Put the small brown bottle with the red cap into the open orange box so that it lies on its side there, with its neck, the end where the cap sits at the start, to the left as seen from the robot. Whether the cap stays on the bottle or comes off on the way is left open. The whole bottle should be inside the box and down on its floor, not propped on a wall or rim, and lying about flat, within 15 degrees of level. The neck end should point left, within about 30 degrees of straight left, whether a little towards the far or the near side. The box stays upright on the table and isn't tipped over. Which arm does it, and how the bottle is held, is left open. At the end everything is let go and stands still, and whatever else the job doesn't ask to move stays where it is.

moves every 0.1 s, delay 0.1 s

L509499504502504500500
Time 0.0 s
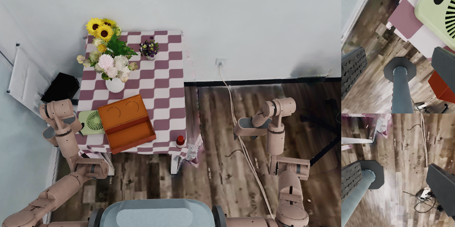C564 R599793357500600502600500501082e620760312 L391793352498600502574500567082e416761310

R502500500 L517499505502508499500
R502500500 L531497510504513498500
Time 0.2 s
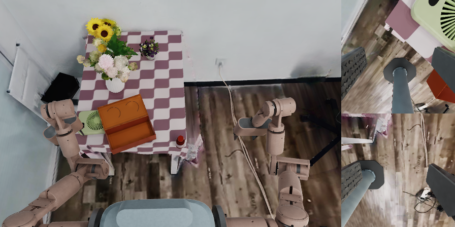C564 R599793357500600502600500501082e620760312 L394792355499600505577498563082e418761310

L542495514506518498500
L555494516508523497500
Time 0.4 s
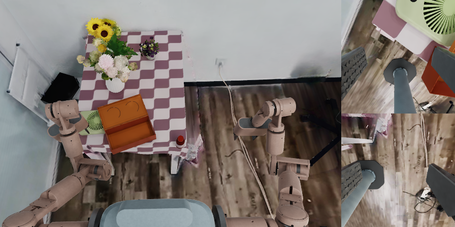C564 R599793357500600502600500501082e620760312 L403791359501600510585494553082e421760309

L562494518509526496500
L564494516510526496500e510506492
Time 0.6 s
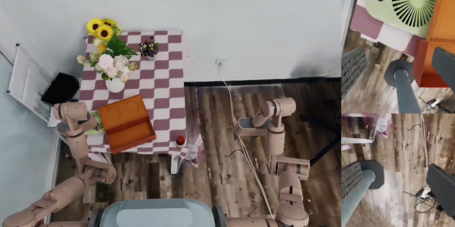C564 R599793357500600502600500501082e620760312 L416789363506598517593489535082e426761308

L564494513510526497500e500509493
L564496510510528498500
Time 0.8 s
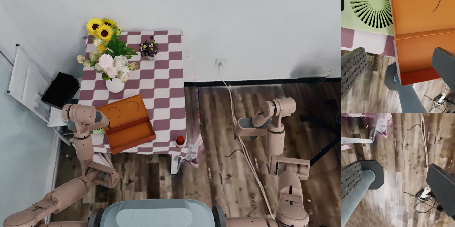C564 R599793357500600502600500501082e620760312 L430787367512596523598484514082e427762306

L563496508510528497500
L564496504510528497500e497507495
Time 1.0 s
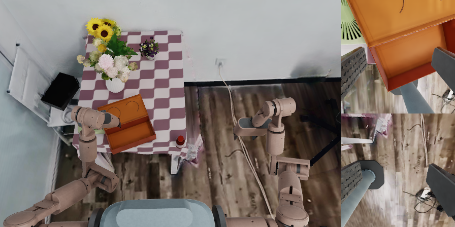C564 R599793357500600502600500501082e620760312 L443785370519594528598482493082e428763305

L565497501511529497500
L564499496511530497500
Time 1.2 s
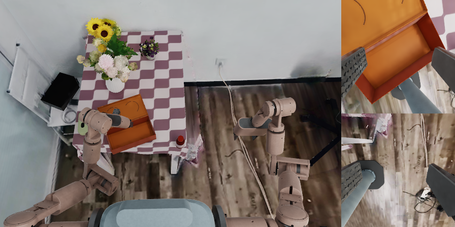C564 R599793357500600502600500501082e620760312 L458783372528591531594482470082e428764304

L565500492511530496500e490507498
L564501486511531496500e483508500
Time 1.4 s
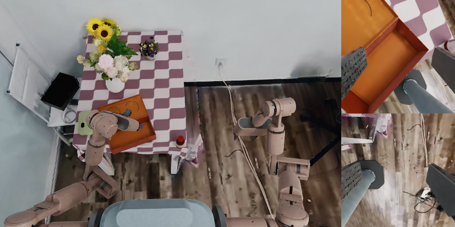C564 R599793357500600502600500501082e620760312 L474782371538587532583482448082e427765304

L560505481512533498500
L557508474512533497500
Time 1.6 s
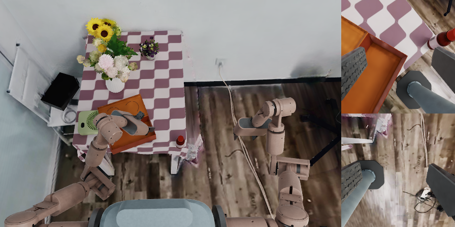C564 R599793357500600502600500501082e620760312 L487782368547583530568487428082e425766303

L554510468512533496500e479508499
L540514468510527497500e471508502
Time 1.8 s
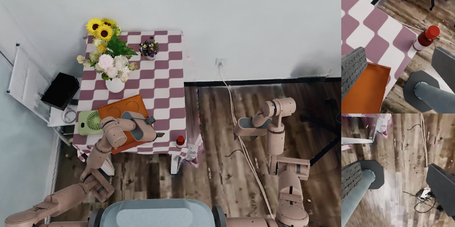C564 R599793357500600502600500501082e620760312 L500783361557578525547493412082e422768303

L526518470509523498500
L517521485504512499500
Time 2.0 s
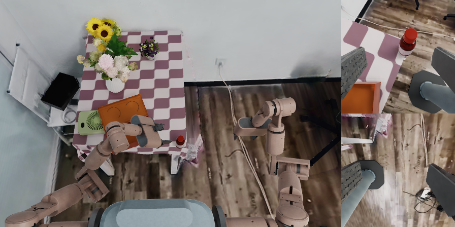C564 R599793357500600502600500501082e620760312 L506786356562576520530500405082e418769303

L513523499e489500503
L509517502e487496508
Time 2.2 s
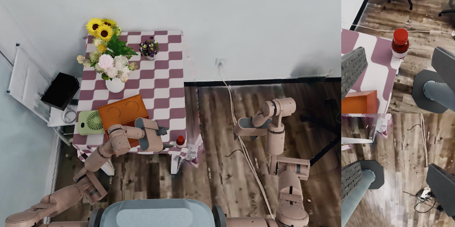C564 R599793357500600502600500501082e620760312 L510790354563575518528499404082e415770303

L503513500
L500507500
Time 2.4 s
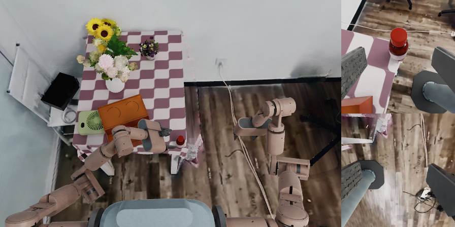C564 R599793357500600502600500501082e620760312 L511792355563576518528500404082e414769304

L498504499
L498503500
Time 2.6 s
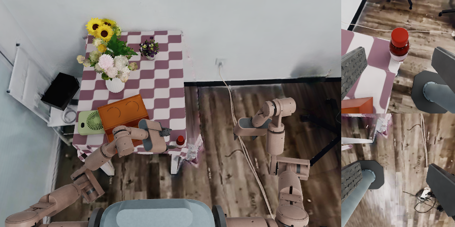C564 R599793357500600502600500501082e620760312 L511793355563576518528500404082e414769304

L498503500
L498503499
L499502499
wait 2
L502508500
L505515500
L512525501500500501495
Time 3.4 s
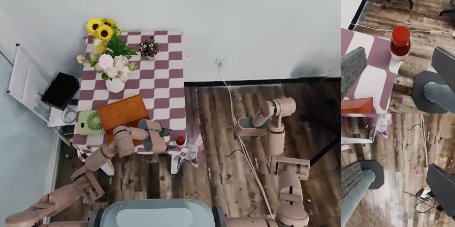C564 R599793357500600502600500501082e620760312 L512796356563576519529500404082e414770303

L518531502500501501495e503501498
L519529503500501500493e503499500
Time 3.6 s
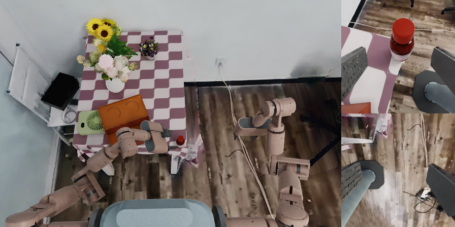C564 R599793357500600502600500501082e620760312 L515802356562576518528500404079e415771302

L517525504500500500493
L514518503500500500495
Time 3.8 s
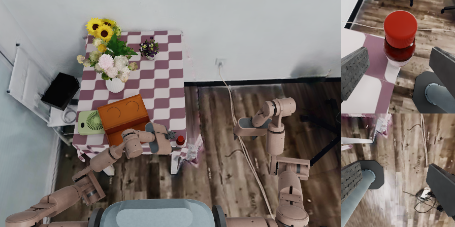C564 R599793357500600502600500501082e620760312 L518808358562576519528500404074e416771302

L512513501
L507508501500500500493
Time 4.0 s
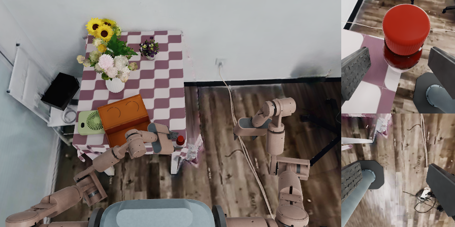C564 R599793357500600502600500501082e620760312 L521811358562576518528500404072e417770302

L504505500500500500495
L503502500500500500493
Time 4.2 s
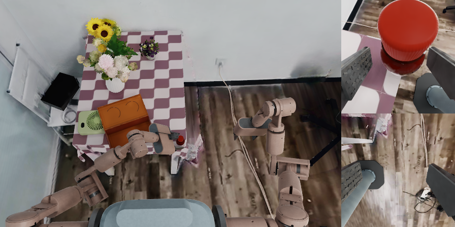C564 R599793357500600502600500501082e620760312 L522812358562576518528500404068e418770301

L502501500500500500493e497497504
L501501500500500500493e496497504
